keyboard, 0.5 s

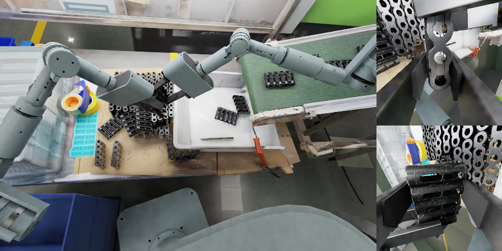R -25 554 373, -67 74 -6, 74 66 -10, 68. L -40 549 315, 66 75 6, 75 -66 -9, 27. Base. Head -21 67. Camera 792, 12 90 42, 99 -13 0

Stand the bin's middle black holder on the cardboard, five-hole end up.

R> a2 r1 s2 z20 L> x19
